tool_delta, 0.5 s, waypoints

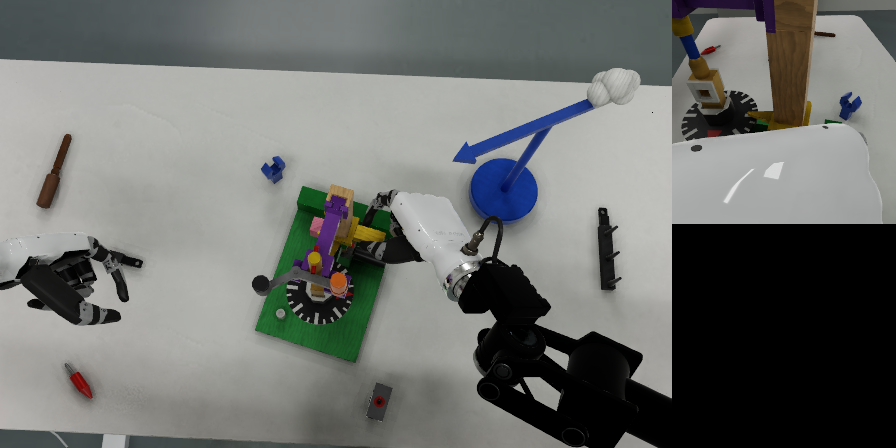R 34 833 244, -86 51 7, 8 1 100, 18, tips -42 133 182, -43 173 195, -48 131 147, -67 136 137, -87 143 129. L -228 731 135, 76 49 -42, 4 61 79, 22, tips 18 112 196, 17 170 199, 28 130 154, 49 134 148, 71 139 144. Camera 956, 0 96 30, 100 0 0

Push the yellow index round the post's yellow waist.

R502500501501500499515t500498501i500503500 L500500500500500500499t500500500i500501500m500500500
